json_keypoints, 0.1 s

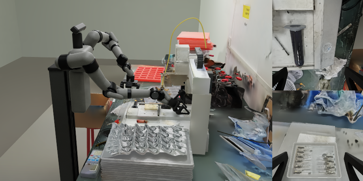R 676 12 202, 87 11 -48, 13 -99 0, 90. L 285 174 243, -5 -1 -100, -100 0 5, 89. Camera 532 -1752 972, -10 93 -34, 99 10 0
{"right": {"points": [571.7, -1.9, 259.8, 668.9, 66.2, 202.1, 682.9, -42.5, 201.7]}, "left": {"points": [290.9, 174.8, 363.3, 230.5, 173.6, 246.1, 339.4, 174.0, 240.7]}}

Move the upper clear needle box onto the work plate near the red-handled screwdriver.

{"right": {"points": [575.7, -1.1, 258.1, 672.7, 67.0, 200.3, 687.0, -41.3, 199.9]}, "left": {"points": [290.9, 172.8, 364.2, 230.6, 171.6, 247.1, 339.3, 172.0, 241.7]}}
